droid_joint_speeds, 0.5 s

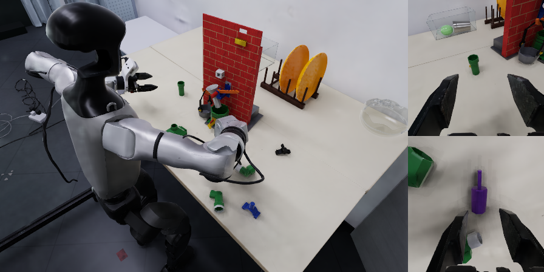R joints -74 -75 82 -2 -15 -37 62, 237 -186 31, -3 3 -100, 30 95 2, 36. L joints 41 85 2 -30 -57 -22 17, 261 231 120, 95 -19 -25, -23 -96 -14, 59. Camera -118 -534 683, 44 54 -72, 77 -64 0

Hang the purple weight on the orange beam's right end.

[0.03, 0.04, 0.01, 0.09, -0.03, -0.06, -0.07, 1.00, 0.00, 0.00, 0.00, 0.00, 0.00, 0.00, 0.00, 0.30]
